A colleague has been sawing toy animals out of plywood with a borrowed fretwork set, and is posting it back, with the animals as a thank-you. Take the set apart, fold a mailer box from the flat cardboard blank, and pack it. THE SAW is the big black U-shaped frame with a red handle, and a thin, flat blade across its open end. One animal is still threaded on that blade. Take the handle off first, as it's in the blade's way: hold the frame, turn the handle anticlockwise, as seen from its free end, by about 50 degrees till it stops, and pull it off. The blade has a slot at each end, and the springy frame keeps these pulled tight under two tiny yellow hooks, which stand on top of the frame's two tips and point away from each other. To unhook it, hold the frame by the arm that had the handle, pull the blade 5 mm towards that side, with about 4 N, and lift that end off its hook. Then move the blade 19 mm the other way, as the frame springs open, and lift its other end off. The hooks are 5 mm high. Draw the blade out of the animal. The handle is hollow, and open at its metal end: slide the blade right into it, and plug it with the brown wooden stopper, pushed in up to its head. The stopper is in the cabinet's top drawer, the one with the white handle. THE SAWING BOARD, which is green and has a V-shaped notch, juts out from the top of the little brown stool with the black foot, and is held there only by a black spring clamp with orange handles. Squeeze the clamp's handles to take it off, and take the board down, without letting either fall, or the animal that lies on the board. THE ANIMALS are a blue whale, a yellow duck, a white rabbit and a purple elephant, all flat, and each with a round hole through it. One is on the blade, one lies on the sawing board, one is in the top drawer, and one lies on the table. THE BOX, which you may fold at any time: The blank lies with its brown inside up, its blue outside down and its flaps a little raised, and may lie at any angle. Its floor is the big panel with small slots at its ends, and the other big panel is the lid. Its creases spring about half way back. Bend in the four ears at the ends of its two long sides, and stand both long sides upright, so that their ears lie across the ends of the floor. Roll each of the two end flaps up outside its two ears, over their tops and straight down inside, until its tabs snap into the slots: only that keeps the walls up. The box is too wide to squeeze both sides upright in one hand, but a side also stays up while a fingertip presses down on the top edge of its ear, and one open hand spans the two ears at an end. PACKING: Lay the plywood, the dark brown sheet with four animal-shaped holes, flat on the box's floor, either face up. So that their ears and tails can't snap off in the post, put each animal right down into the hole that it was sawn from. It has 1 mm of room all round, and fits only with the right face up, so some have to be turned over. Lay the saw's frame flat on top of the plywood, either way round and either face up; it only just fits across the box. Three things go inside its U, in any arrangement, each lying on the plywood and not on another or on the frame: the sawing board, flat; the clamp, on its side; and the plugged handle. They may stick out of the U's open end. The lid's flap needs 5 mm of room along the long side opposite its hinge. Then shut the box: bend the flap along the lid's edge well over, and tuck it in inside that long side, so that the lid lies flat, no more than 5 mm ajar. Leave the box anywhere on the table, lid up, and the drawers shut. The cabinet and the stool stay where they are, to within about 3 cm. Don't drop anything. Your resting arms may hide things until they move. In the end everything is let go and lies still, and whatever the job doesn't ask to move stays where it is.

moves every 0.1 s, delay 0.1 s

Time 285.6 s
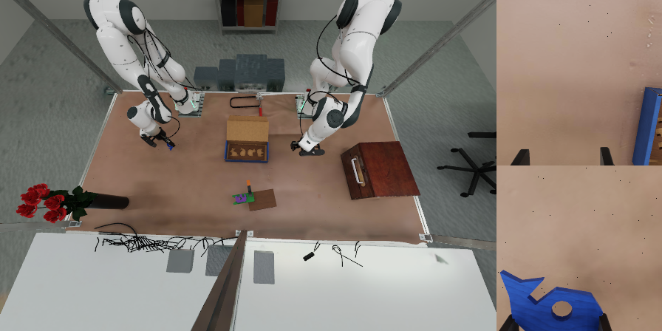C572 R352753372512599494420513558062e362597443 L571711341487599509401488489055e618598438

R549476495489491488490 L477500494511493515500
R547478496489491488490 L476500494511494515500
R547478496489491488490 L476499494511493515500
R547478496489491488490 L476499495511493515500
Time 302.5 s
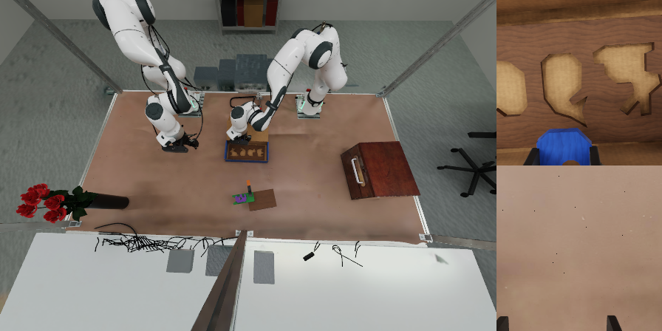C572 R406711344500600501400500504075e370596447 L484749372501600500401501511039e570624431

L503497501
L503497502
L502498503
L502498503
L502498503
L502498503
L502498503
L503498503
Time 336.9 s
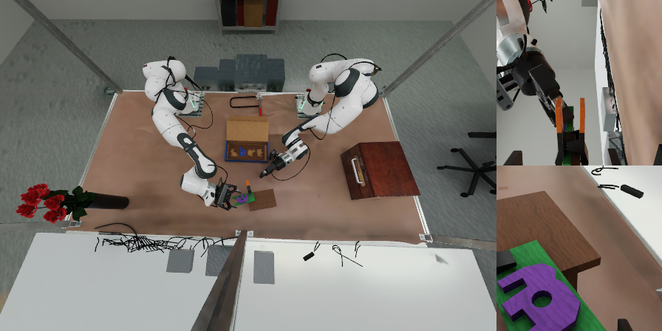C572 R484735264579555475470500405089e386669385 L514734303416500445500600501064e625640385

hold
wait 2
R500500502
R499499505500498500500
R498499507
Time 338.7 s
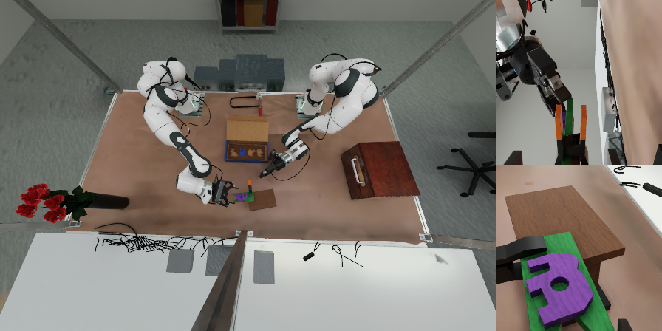C572 R480734271581556484479502402089e379662384 L514734303416500445500600501064e625640385

R502499515499492499500
R502499512499494499500
R503500508499495499500
R503500505498497499500
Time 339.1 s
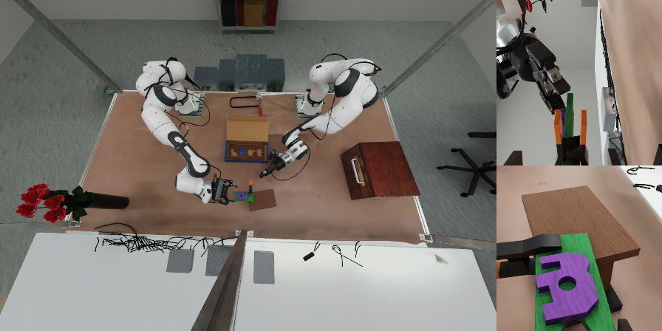C572 R479734275582556488484502401089e378660384 L514734303416500445500600501064e625640385

R503500504498498499500
R503500503
R503500503
R502500502
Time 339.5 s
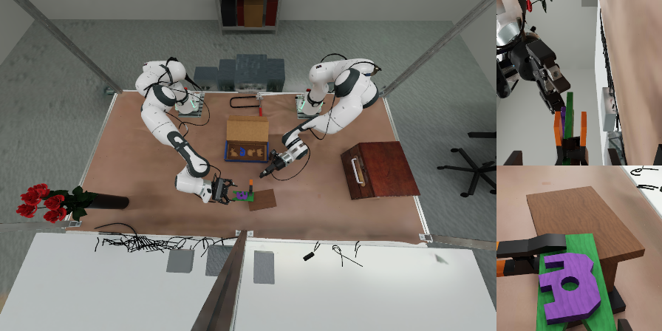C572 R480734276583555489486502401089e377660384 L514734303416500445500600501064e625640385

hold
hold
R500499498
R500499498
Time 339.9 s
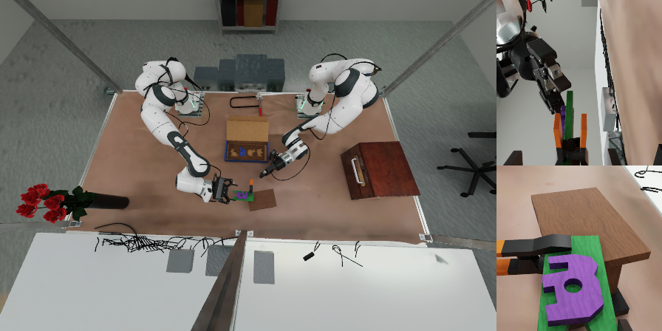C572 R480734276583555489487501401089e377660384 L514734303416500445500600501064e625640385

R498498495500500500500 L491500494499508500500
R496496492 L482501489499515500500
R496496492 L482501488500515500500
R495495490500499499500 L480505484501515499500
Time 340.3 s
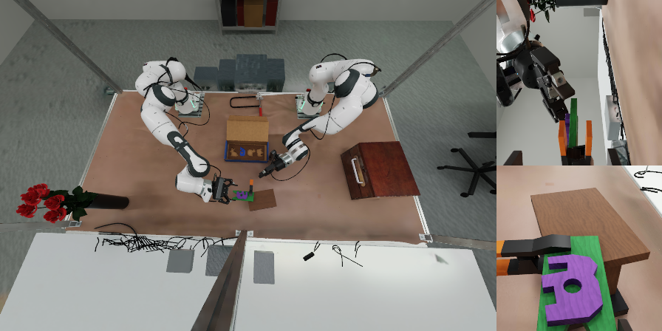C572 R480734276583555489487500401089e377660384 L512733302412498452499600499064e624641384

R494495489500498500500 L478508485502513498500
R495497489 L478509489502512498500
R496500490 L478509491502509498500
R497504492 L479509493502506498500
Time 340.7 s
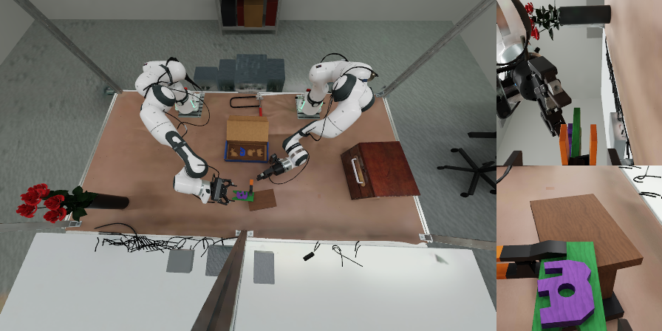C572 R479731274583554490488500401089e377660384 L508733299409497459498600498064e623645383

R499506493 L481509494502505498500
R499507494 L485508496502505497500
R499507494 L487507496503504497500
R499505492 L487507495503504497500
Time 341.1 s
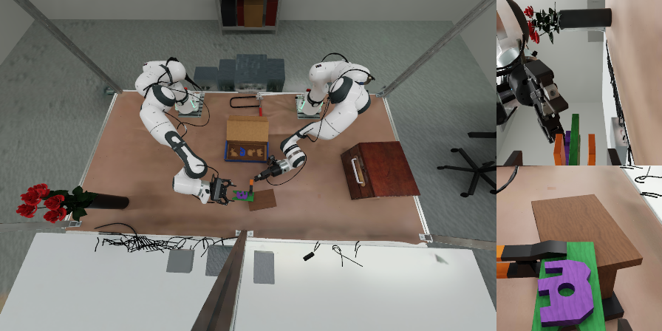C572 R478732275583555492489501401089e377661384 L505733298409497460498600498064e621647382

R500502490 L487506495502504498500
R500497489 L486506495502504498500
R500494491 L488507496502504498500
R499493493 L490507497503504498500
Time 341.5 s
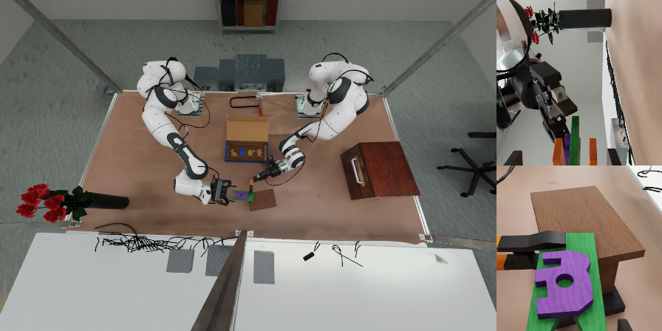C572 R479734274583555491489501401089e378663384 L503733297408497460498600498064e619648382

R498494497500500499460 L492507497503504498500
R498497500500500500460 L494507498503504497500
R499500501500500500460 L494507498502504497500
R499501502500500500460 L494506499502504497500
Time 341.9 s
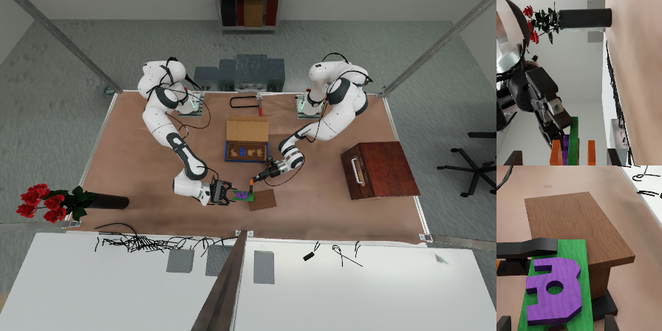C572 R479732272583555491489500401058e379664384 L502734296408498460498600498064e618649381

R499501502500500500460 L494505499502503498500
R499501502500500500460 L496503499502502499500
R499501502500500500460 L498502500
R499501502
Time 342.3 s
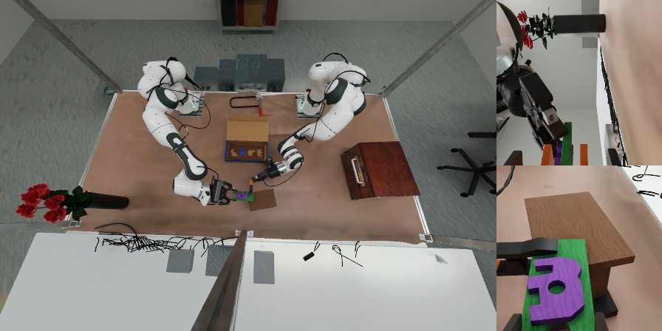C572 R478732272583555491489500401058e379664384 L500735296407500463500600500064e617649381

R499501502
R499501502
R499501502
R499501502
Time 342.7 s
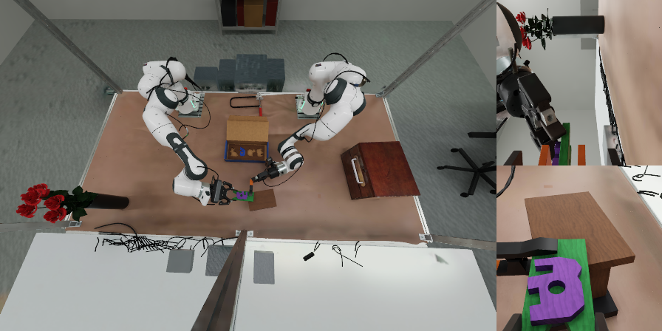C572 R479732272583555490488500401058e379664384 L500735296407501463501600500064e616649381

R499501502
R499501502
R499501502
hold
hold
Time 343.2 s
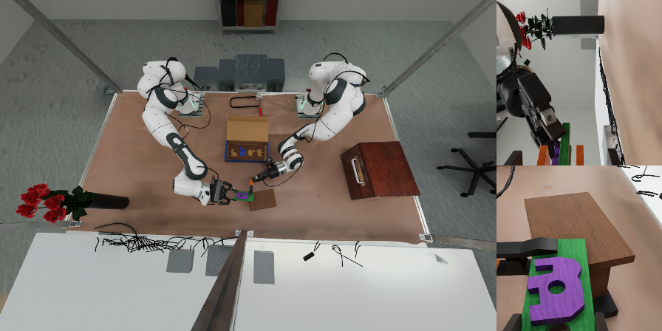C572 R479733272583554490488500401058e378664384 L500735296407501463501600500064e616649381

hold
hold
hold
hold
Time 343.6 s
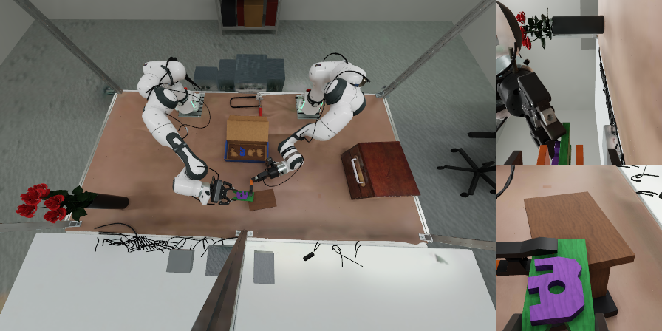C572 R479732272583554490488500401058e378663384 L501735296407501463500600500064e616649381

hold
hold
L499499501
L499499502
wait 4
R499501501500499500514 L500500500
R499501501500499500512
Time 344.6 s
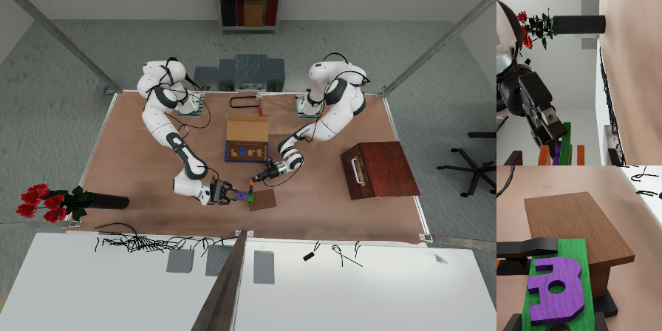C572 R478732272583554490488500401058e378663384 L500735296407500463500600501064e616649381

R499501501500499500512 L499500500
R499500501500499500507 L498500500
R501497498
R503494496
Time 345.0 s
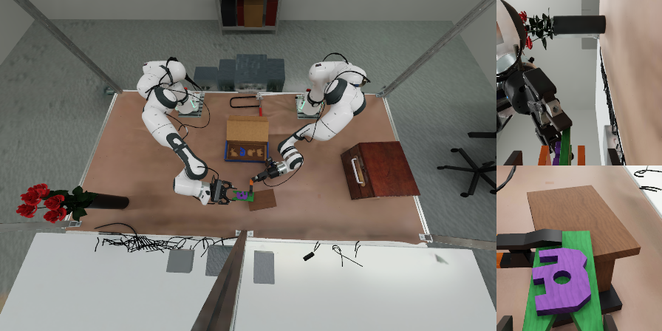C572 R478735274583555491488501401070e378663384 L500735296407500463500600501064e616649381

R505495495
R506496495
R506495495
R506495494
R505495494
R505495494
R505495494499500500460
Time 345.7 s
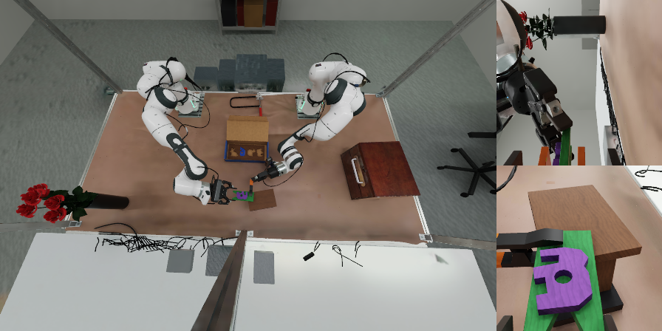C572 R478735274583555491489501401070e378663384 L500735296407500463500600501064e616649381

R505496494499500500460
R504498494499501500460
R504500496500501499460
R504500496501501499460
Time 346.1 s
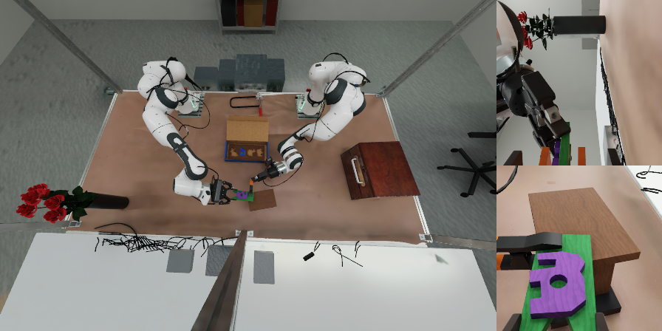C572 R478734273583556492490500401058e379664384 L500735296407500463500600501064e616649381

R504500496501501499460
R504500496
R504499497
R504499497
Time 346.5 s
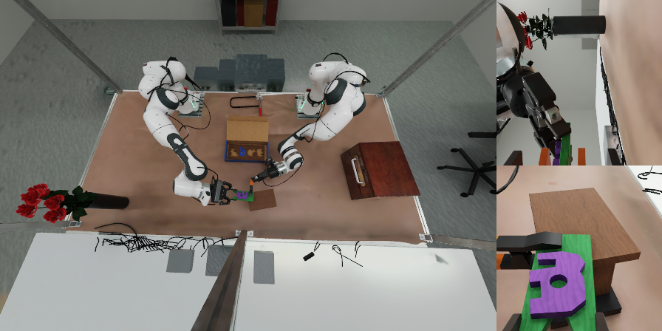C572 R478734273583555492491500400058e379665384 L500735296407500463500600500064e616649381

R504499497
R504499497
R504499497
R504499498
R503499498
R503499498
R503499498
R503499498
R503499498
R503499498
R503499498
R503499498
R503499498
R503499498
R502499498
R502499498500501499490
R501499499
L501500499500500500460
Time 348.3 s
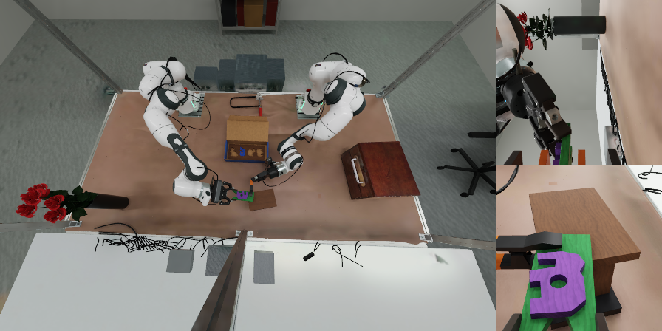C572 R478734273583555493491500400058e379665384 L500735296407500463500600500064e616650381

L501500499500500500460
L501500500500500500460
L500500500500500500460
L500500500500500500466
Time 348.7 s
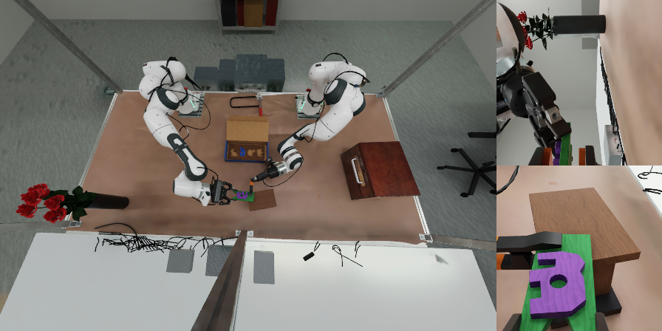C572 R479734273583555492490500400058e379666384 L500735296407500463500600500024e616650381

L500500500500500500475
R497500499 L500499500500500500481
R496500499 L500499500500500500481
R496500499 L500499500500500500481
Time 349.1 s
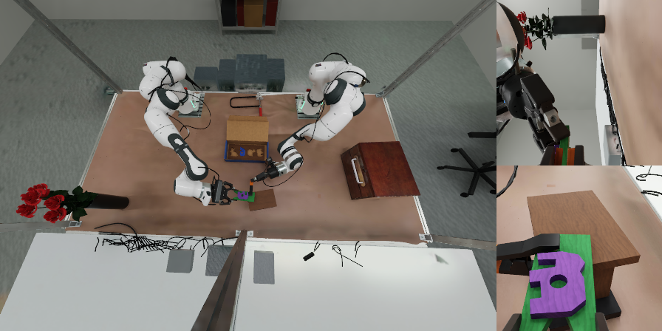C572 R479734273583555492490500401058e380666384 L500735296407500463500600500018e616650381

R496500500
R497501500
R499501501
R500500502
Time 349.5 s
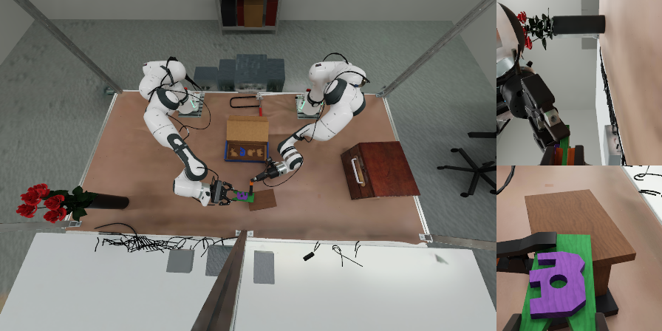C572 R478734272583555491489500401058e379666384 L500735296407500463500600500018e616650381

R501500502
R501500502
R500500502
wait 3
L500499507
L500499514
L501499521
L502499527
L504498530
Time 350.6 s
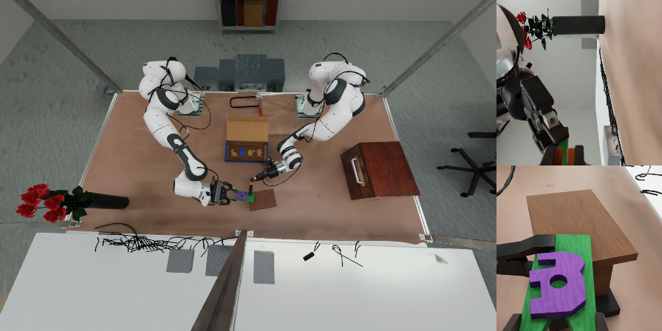C572 R479734272583554492490501401058e379666384 L499736297407500463500600500018e616649381

L505496529
L507494526
L508494521
L509492518
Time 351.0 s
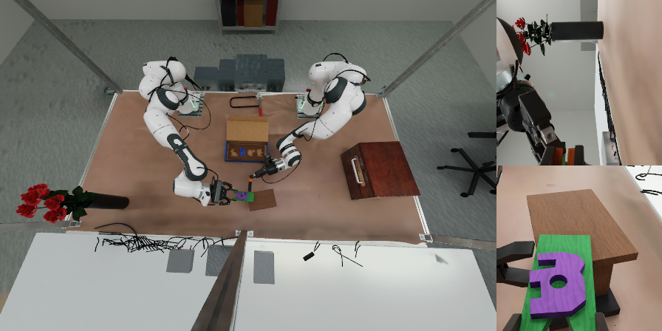C572 R479734272583555492490501401058e379666384 L498737303407501463501600500018e616648382

L509492517
L509492518
L508492519
L508492518
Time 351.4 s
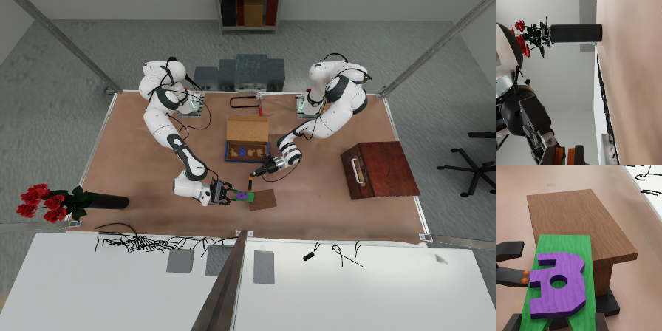C572 R478734272583555492490500400058e379666384 L499737306407501463501600500018e617646382

L508491515
L508491512
L508491510
L507491509
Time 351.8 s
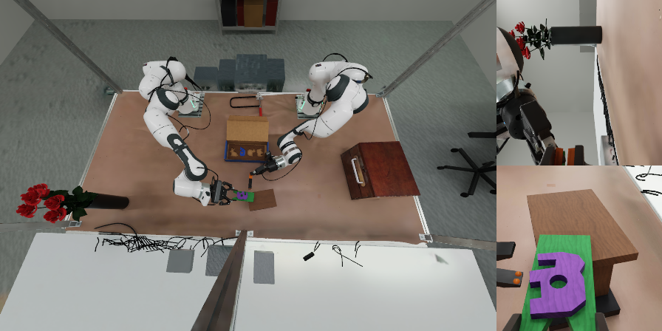C572 R479734272583554492490500400058e379666384 L499737308407501463501600500018e617646383

L507492508
L506493508
L505495506
L502497504
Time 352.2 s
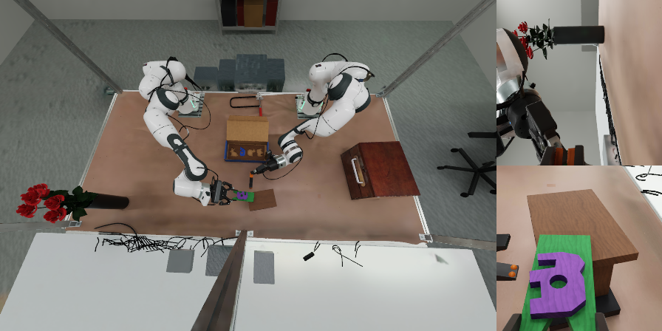C572 R479734272583554492490500400058e379666384 L501735309407500463500600500018e619644383

L500499501
hold
L498501499
L498502498
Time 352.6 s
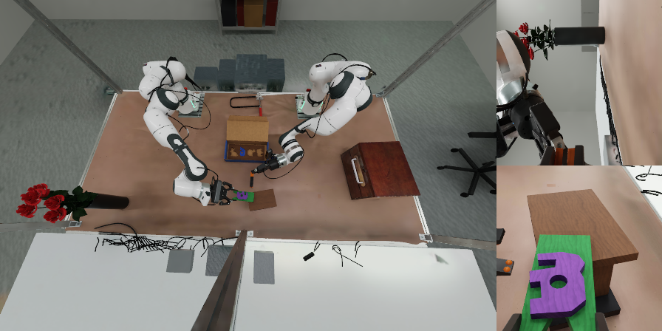C572 R479734272583554492490500400058e379666384 L501734310407500463500600500018e620643384

L498502498
L498502498
L498502498
L498502498
L498502498
L498502498
L498502498
L498502498
L498502498
L499502498
L499502498
L500502498
L500501498
hold
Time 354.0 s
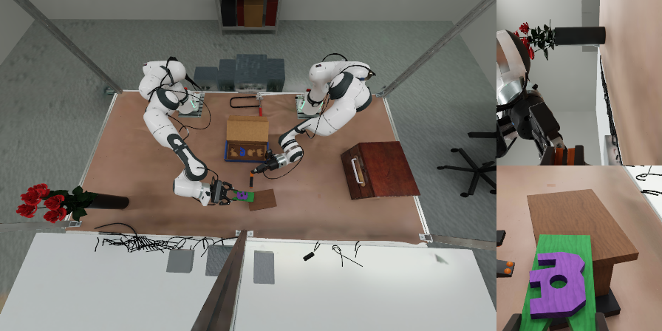C572 R479734272583554492490500400058e379666384 L501735310407500463500600500018e619643384

hold
hold
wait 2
R496493500 L503486502499502498490
R493487500 L505472503498503496490
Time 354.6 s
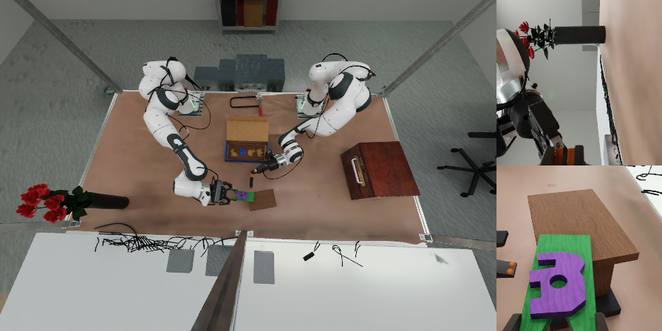C572 R478734273583555492490501400058e378665384 L501735309407500463500600500018e619643384

R483485501 L512475507494506490490
R474485502 L519483512491510484490
R467488504 L524493519489513479490
R464492506 L529502522489514477490
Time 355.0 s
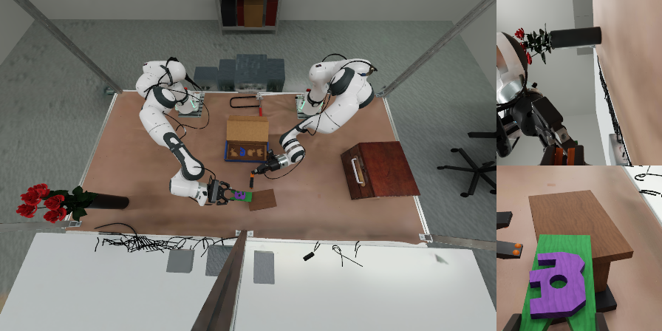C572 R474731272583555492490500400058e375662384 L502730308406505466507599493018e619639386

R467499513 L532506524489514477490
R472505520 L532508525489514477490
R480512530 L530508525489514477490
R486518538 L529507524490514477490
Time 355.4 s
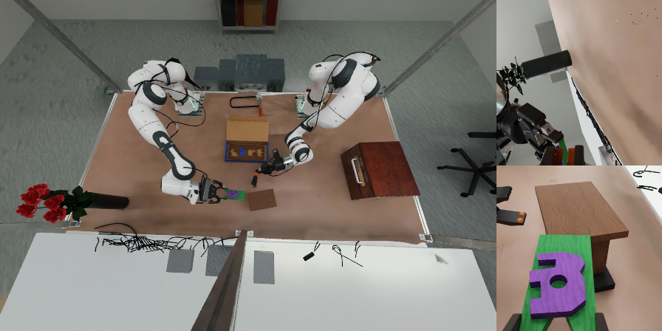C572 R463731275583555492490500400058e367655385 L509732310405520475526594478018e619632390

R492514532 L523505521493511482490
R493515534 L523504521493510482490
R492514534 L525506521492510481490
R493510526 L523506520494509483490
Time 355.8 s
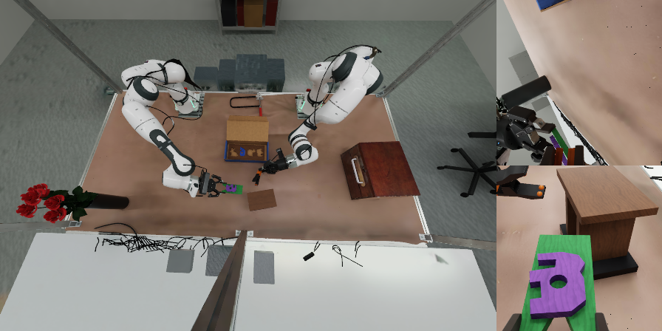C572 R460738286583555493491500400058e360649386 L515734313408534481538585465018e618627394

R491512529 L525505519493509483490
R490513530 L527506520492510481490
R492509524 L525505518494509484490
R491511527 L526505518493509482490
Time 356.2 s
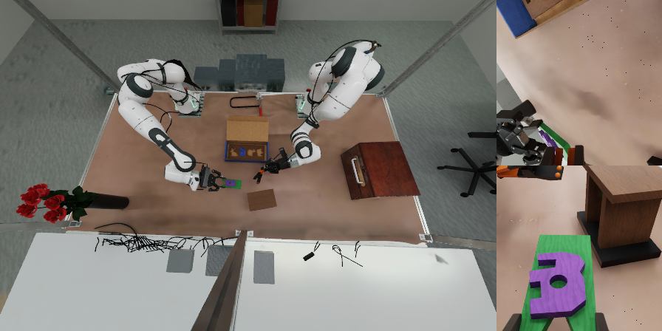C572 R457745297583555493491500400058e354646388 L520736316413547486548574453018e617623397

R491512528 L528506519492510481490
R493508522 L525505518493508483490
R492510525 L527505518493509483490
R492512526 L529505519492510481490
